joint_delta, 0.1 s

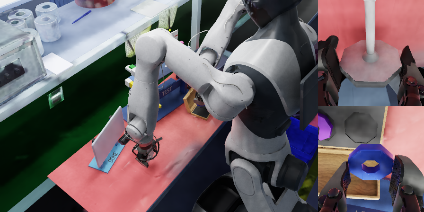R joints 32 -85 -53 -110 -102 -36 -15, 293 -67 105, -1 -2 -100, -31 95 -1, 50. L joints -32 -80 110 -114 -76 -25 4, 261 346 65, 2 -15 -99, 9 -98 15, 68. Camera -311 890 1140, 49 -52 -69, -73 -69 0

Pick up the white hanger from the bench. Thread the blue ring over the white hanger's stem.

R513487513504493500477487 L498499497487519498536484
